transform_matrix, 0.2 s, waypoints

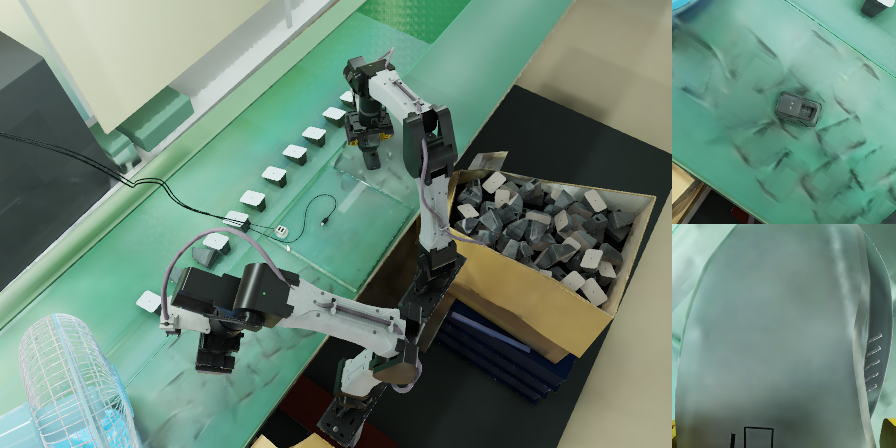R 337 -376 124, 4 -8 -100, -70 -72 3, 65. L 244 288 312, 42 22 -88, 56 -83 6, 93. Camera -103 396 1167, 30 -42 -86, -82 -57 0
right matrix: 0.715 -0.698 0.039 0.337 -0.694 -0.716 -0.077 -0.376 0.081 0.028 -0.996 0.124; gripper: 0.065
left matrix: 0.712 0.560 0.424 0.244 0.519 -0.826 0.219 0.288 0.473 0.064 -0.879 0.312; gripper: 0.093

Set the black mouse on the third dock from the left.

right matrix: 0.736 -0.676 0.032 0.320 -0.676 -0.737 -0.021 -0.383 0.037 -0.006 -0.999 0.109; gripper: 0.059
left gripper: 0.094
